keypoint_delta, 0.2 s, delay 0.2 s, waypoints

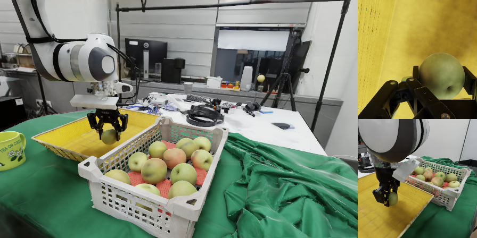R -240 299 585, 1 100 1, -100 0 7, 59. Camera 357, 2 34 94, 100 -5 0

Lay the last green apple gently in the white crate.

R556406497458501500538500494
